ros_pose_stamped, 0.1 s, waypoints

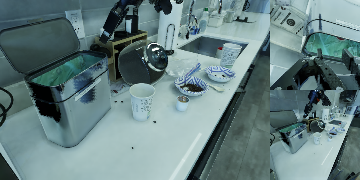R 546 422 281, 32 44 -84, -83 55 -3, 41. Camera 86 569 408, 74 -39 -54, -46 -89 1
pose: {position: {x: 0.5455, y: 0.4218, z: 0.2814}, orientation: {x: -0.455, y: 0.844, z: 0.123, w: 0.256}}
gripper: {position: 0.0410}

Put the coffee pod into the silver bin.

pose: {position: {x: 0.5011, y: 0.3250, z: 0.2754}, orientation: {x: -0.547, y: 0.807, z: 0.101, w: 0.198}}
gripper: {position: 0.0822}
